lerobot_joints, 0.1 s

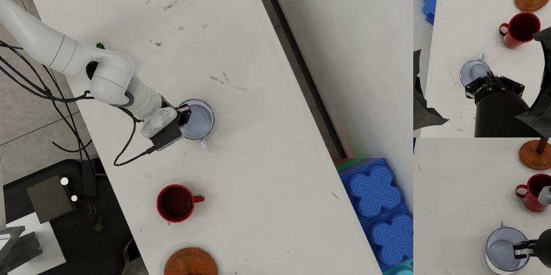R joints 77 69 113 -108 -203 42 148, 477 50 96, 28 -25 -93, -89 -44 -15, 8. Camera 545 -37 1493, 0 4 -100, 100 -10 0
{"j1.pos": 76.8, "j2.pos": 69.4, "j3.pos": 112.6, "j4.pos": -107.7, "j5.pos": -203.0, "j6.pos": 41.8, "j7.pos": 147.6, "grip.pos": 9}

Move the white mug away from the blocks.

{"j1.pos": 76.6, "j2.pos": 69.4, "j3.pos": 112.4, "j4.pos": -108.1, "j5.pos": -203.2, "j6.pos": 41.0, "j7.pos": 147.7, "grip.pos": 0}
